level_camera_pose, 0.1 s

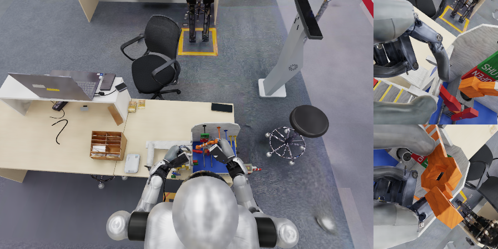R 96 953 404, -86 45 25, 14 -25 96, 8, tips 41 133 94, 40 146 114, 15 109 55, -1 115 59, -24 114 57. L -5 1027 380, 84 53 12, 2 20 -98, 24, tips 41 -121 89, 43 -143 127, 17 -105 64, 1 -110 63, -23 -110 63. Camera 1316, -1 88 47, 100 1 0
R524738351414545525514475596008t500500500i500500500m500500500r500500500l500500500 L499757345584553512502520402024t500500500i500500500m500500500r500500500l500500500

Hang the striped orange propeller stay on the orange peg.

R524738351414545525514475596000t500500501 L485763336590542511506515401029
